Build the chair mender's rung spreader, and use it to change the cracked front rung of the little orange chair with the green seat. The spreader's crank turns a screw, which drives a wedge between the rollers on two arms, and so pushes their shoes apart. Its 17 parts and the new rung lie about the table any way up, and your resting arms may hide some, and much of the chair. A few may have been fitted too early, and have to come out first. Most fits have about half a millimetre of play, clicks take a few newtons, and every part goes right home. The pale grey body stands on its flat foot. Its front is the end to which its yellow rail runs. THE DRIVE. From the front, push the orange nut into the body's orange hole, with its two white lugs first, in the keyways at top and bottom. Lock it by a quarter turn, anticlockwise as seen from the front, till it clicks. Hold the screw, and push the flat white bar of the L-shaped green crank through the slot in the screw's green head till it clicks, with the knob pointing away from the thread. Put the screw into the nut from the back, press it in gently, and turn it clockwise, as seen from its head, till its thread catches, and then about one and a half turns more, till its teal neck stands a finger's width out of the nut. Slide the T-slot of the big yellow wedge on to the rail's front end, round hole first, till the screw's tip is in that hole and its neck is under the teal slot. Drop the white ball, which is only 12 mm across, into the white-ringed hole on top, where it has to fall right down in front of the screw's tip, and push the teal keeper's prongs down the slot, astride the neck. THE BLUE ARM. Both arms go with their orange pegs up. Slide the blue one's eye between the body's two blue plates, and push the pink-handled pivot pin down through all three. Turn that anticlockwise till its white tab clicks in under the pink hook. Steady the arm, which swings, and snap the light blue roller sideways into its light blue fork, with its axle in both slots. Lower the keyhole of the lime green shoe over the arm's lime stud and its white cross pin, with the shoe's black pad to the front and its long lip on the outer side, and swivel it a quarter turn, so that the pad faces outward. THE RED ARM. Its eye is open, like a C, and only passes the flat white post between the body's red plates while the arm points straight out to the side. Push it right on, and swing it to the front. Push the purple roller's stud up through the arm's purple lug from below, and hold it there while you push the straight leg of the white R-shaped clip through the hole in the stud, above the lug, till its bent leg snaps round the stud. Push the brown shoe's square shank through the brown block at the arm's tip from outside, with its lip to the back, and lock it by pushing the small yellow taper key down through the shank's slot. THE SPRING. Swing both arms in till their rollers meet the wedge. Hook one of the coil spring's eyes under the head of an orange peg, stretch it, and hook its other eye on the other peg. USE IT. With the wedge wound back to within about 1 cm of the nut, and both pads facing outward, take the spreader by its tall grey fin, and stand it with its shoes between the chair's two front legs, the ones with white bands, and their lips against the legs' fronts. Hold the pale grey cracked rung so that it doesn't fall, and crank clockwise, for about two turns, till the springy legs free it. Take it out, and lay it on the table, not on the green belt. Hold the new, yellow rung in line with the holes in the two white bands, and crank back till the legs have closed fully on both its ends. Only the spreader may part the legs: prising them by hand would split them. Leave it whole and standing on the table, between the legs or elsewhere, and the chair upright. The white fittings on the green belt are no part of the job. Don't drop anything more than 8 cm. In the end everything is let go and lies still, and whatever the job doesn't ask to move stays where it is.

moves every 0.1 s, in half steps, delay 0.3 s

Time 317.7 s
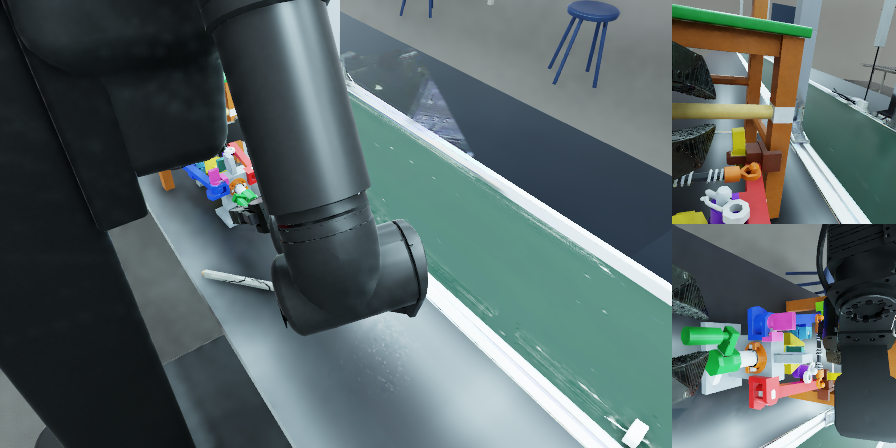C541 R454655442448551569580500560031e502579323 L424640503481531593521594473025e376571429

R520480473 L508482448
R529478464 L497480428498510499500
R529478464 L481476430498516499500
R520486477 L478486454496512502500
R518488480 L476484460497514501500e461454484
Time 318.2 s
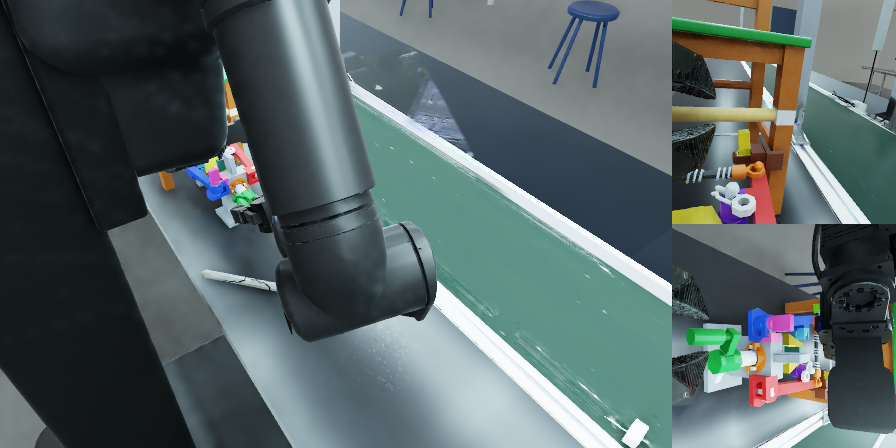C541 R456652438448551569580500560031e503577320 L425637497482530594521594474025e375570426

R516486479 L474478459500516500500e454444486
R520486477 L465484448496516502500
R512492486 L479490470497510501500
R505496496 L484490477499508502500
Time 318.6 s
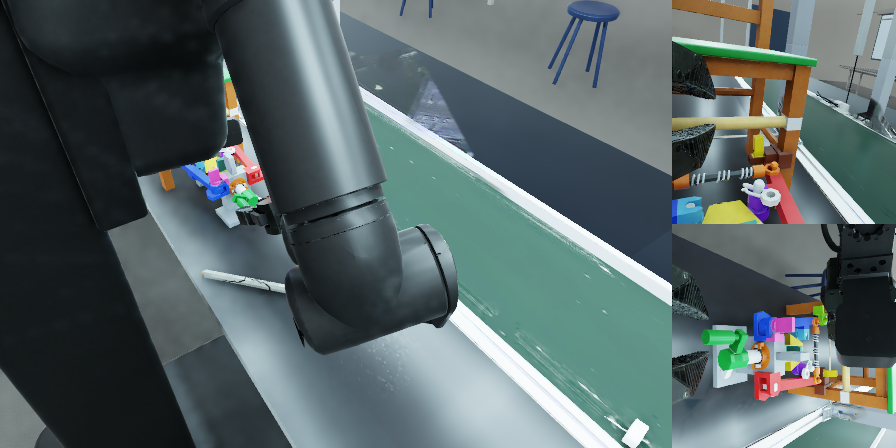C541 R460649434448551569580500560031e506574315 L421632489491530595518594472025e367562424

L487488477500508500500e482468488
L485490476498508499500e481464485
L483496475497506501500
L488494482
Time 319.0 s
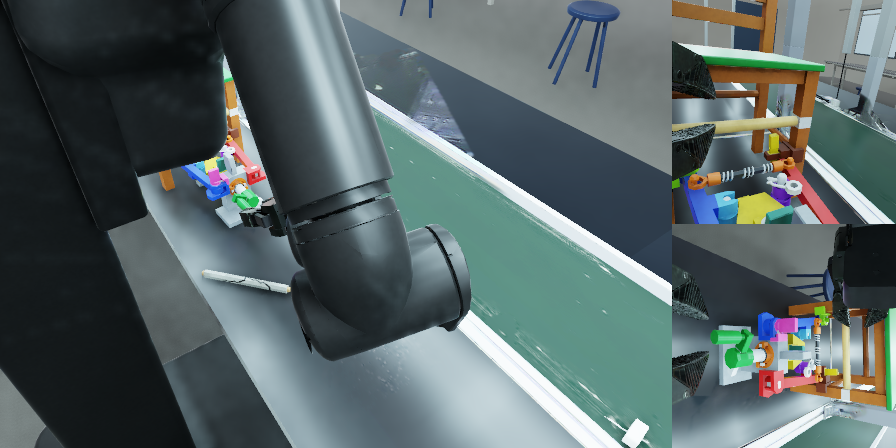C541 R462648431448551568580500560031e507572312 L417630483497530595516594471025e361555424

L491494485500506500500
L493494486500506500500
L491496485499506502500e491478489
L491496485e493476486
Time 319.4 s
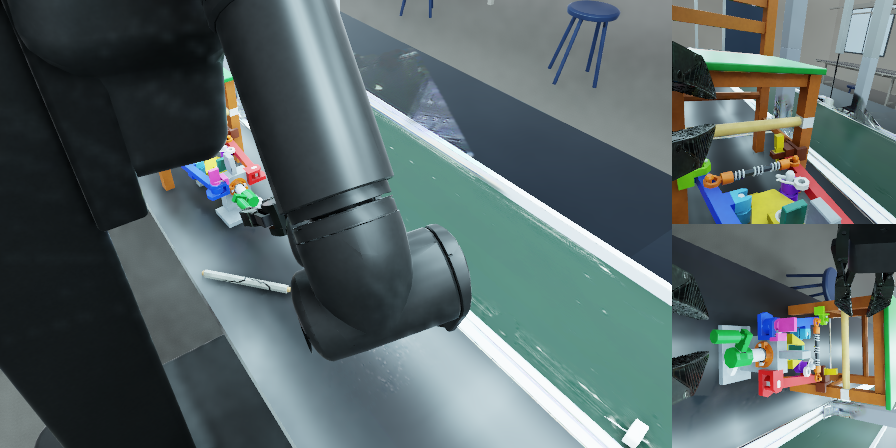C541 R462647431448551568580500560031e507572312 L414628479502530595514594470025e358549423

L489500488
L495500497
hold
hold
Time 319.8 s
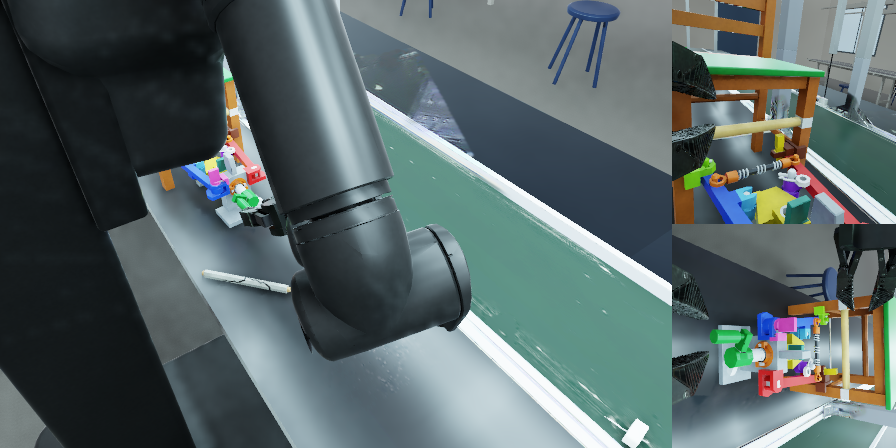C541 R462647431448551568580500560031e507572312 L413627477505530595513594469025e357546422

hold
hold
hold
hold
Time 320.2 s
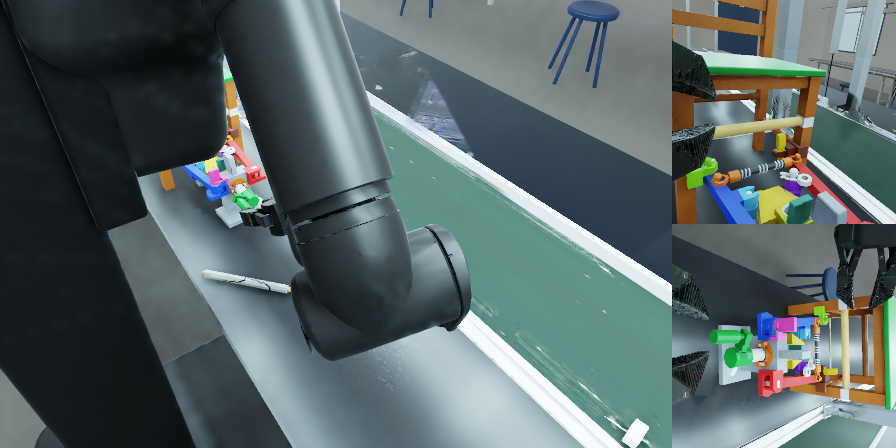C541 R462647431448551568580500560031e507572312 L413627477505531595513594469025e356545422

hold
hold
hold
hold
